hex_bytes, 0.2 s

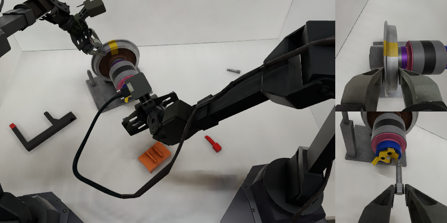R -65 543 400, -27 55 79, 87 -21 44, 12. L -219 533 607, 45 87 20, 44 -1 -90, 23. Camera 715, -1 83 56, 100 1 0

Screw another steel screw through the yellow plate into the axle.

7BA78C89E7EC7C47F2FFF8077F97F8800800800FE1
